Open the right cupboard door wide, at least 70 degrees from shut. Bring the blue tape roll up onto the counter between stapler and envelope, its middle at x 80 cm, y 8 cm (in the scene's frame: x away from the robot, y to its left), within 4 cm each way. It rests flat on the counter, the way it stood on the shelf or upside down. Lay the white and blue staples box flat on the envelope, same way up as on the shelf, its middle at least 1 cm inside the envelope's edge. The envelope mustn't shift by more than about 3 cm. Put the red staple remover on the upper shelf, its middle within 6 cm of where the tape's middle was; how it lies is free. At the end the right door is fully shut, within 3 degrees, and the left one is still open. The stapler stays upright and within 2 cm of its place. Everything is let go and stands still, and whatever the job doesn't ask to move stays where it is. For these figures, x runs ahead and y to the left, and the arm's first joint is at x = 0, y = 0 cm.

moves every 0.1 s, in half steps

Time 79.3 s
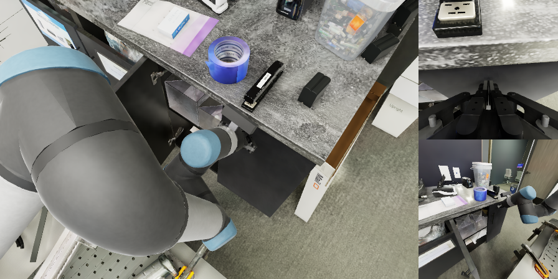C565 R527700352545574550575500434001

R497500510
R498500508
R498500508
R497502503
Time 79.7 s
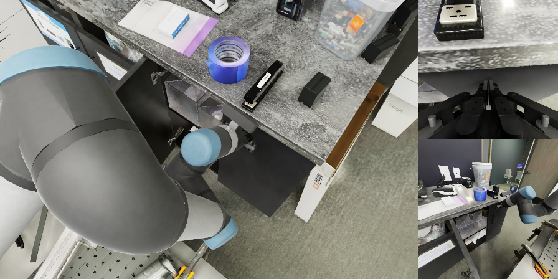C565 R527700352545574551575500434001

R497502503
R497502503
hold
hold
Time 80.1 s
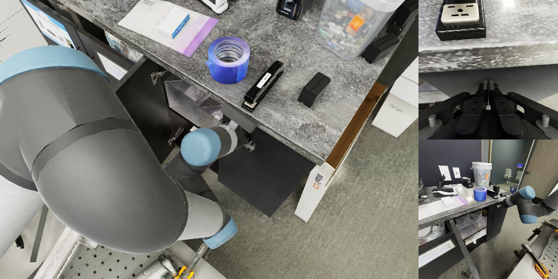C565 R527701353544574551575500434001

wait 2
R494490494
R489482488
R488476486
R490472486500500500514
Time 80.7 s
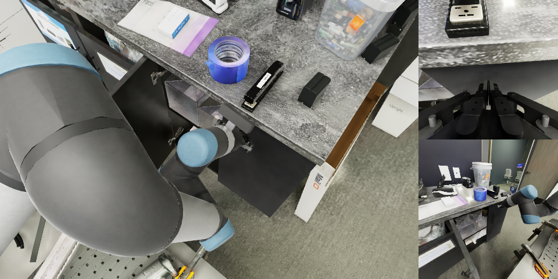C565 R525699351544574550575501434001

R492468485498500499508
R493468483498500501508
R495468484495500503514
R495466484495500503517
